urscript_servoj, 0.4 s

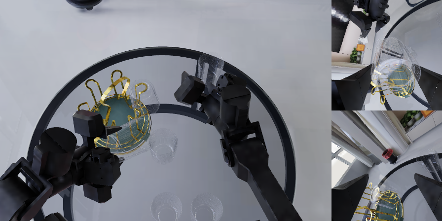R joints 17 64 41 6 -7 42, 359 -96 239, 87 39 -28, 12 -74 -67, 86. L joints -39 36 52 -48 3 61, 175 79 266, 63 -57 -52, -67 -8 -73, 65. Camera -107 -36 952, 47 2 -88, 4 -100 0
servoj([0.2984, 1.1205, 0.7235, 0.1047, -0.1160, 0.7344]) # right
rq_move(1) # right
servoj([-0.6792, 0.6324, 0.9151, -0.8305, 0.0526, 1.0618]) # left
rq_move(63) # left

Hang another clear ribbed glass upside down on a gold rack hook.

servoj([0.1933, 1.5694, 0.8236, 0.3780, -0.0335, 0.2059]) # right
rq_move(2) # right
servoj([-0.6305, 0.9139, 1.1884, -1.1179, -0.0699, 1.7559]) # left
rq_move(96) # left
